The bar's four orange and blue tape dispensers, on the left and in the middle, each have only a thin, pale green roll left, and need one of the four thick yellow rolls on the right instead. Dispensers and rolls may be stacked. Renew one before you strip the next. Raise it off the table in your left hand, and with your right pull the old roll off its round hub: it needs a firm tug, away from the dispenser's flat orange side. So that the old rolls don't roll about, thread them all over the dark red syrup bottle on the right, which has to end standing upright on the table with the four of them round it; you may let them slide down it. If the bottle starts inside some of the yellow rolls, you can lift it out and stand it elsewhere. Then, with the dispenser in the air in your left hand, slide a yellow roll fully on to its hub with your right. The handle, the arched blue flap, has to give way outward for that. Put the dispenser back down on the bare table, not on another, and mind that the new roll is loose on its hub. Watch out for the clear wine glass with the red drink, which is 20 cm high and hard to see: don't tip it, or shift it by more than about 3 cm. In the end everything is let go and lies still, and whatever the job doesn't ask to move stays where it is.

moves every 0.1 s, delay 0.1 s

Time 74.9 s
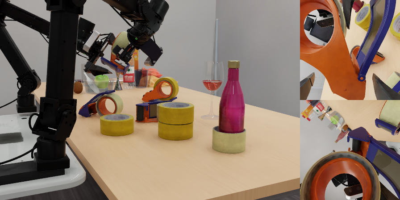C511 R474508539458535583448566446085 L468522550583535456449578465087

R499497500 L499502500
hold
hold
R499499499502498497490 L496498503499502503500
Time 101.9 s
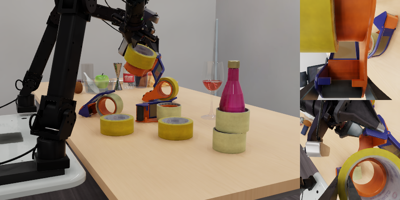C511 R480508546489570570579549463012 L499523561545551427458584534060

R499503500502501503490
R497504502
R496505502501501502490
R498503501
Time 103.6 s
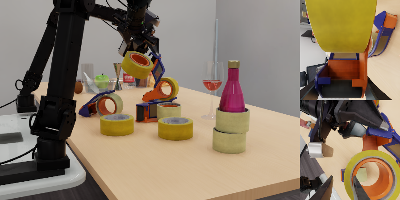C511 R479508547486566574576555465029 L499523561545552428458584534060

R500504499 L500498498
R505494495 L500497498
R510484491 L500498499
R511488491
R508500493
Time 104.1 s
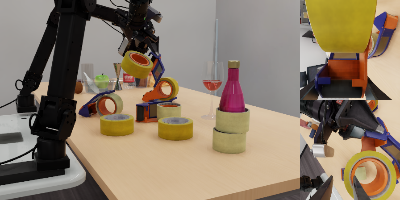C511 R481505545487566574576555465029 L499523561545551427458584534060

R505507495
R505506496
R506504496
R506503496
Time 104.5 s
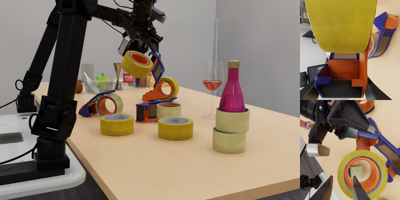C511 R484506543486567573576555464029 L499523561545551427458585533060

R505502496
R502501498
hold
hold
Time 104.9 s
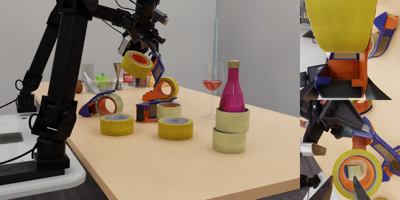C511 R485507542486567573576555464029 L499523561545551427459585533060

R500498500
R500498500
hold
hold
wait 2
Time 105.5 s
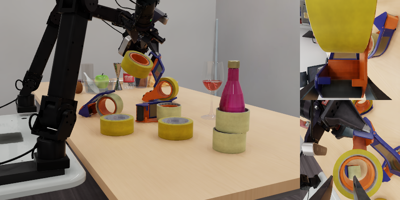C511 R485507542486567573576555465029 L499523561545551427458585533060

R503502498500500500540
R506505496500500500540
R508509494500500499538
R509511494500500499519
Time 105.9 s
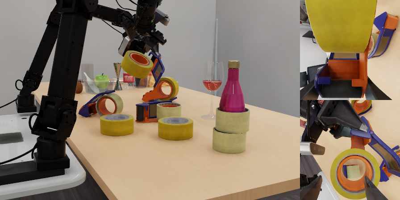C511 R487508541486567573576555465068 L499523561545551427458585533060

R503511499500500500508
R497510504
R494508505
R496504504
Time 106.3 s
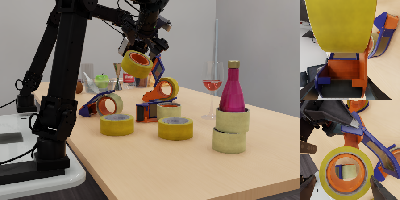C511 R487513540486567573576555465082 L499523561545551427458585533060

R498504503
R498505503
R498507503
R498506503
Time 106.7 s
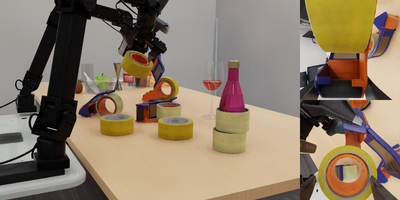C511 R486515541485567573576555465082 L499523561545551427458585533060

R498506503
R499503502
hold
hold
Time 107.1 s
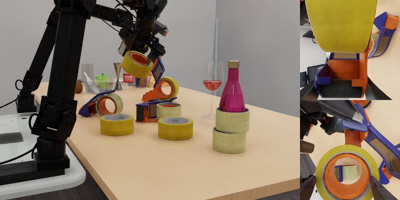C511 R485516542485567573576555465082 L499523561545551427458585533060

hold
hold
hold
R504491496501500498506
